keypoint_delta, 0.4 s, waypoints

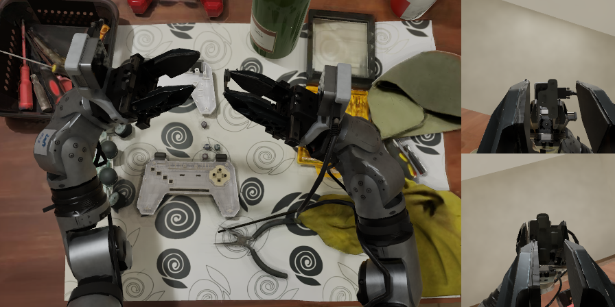R 5 529 181, -84 -48 27, 14 29 95, 20. L -45 512 190, 81 -58 9, -10 -28 -95, 37. Camera 812, 0 98 20, 100 0 0

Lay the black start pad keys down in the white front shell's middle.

R500497500505495503503492492 L499499500501500496502503504
